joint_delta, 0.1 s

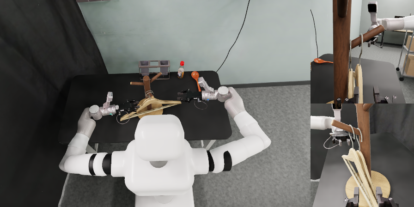R joints 47 60 -57 -82 60 -1 63, 448 -147 229, 13 97 -22, 99 -15 -6, 30. L joints -15 50 26 -86 -52 -2 -66, 409 125 208, 18 -98 0, -98 -18 13, 26. Camera -170 4 1216, 50 1 -87, -3 -100 -2

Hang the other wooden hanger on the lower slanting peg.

R500500500500500500500501 L602613446432402447538500
